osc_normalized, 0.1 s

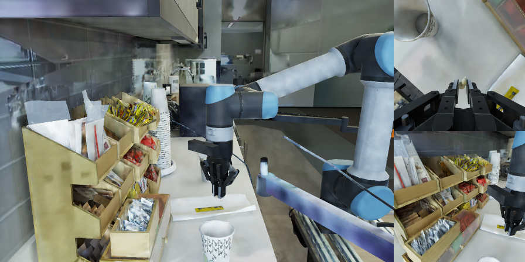R 420 211 150, 0 0 -100, 75 -66 0, 13. Camera 432 1108 542, 6 -97 -23, -100 -6 0

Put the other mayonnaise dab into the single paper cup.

[0.006, 0.138, -0.004, 0.004, -0.005, -0.010, 0.70]
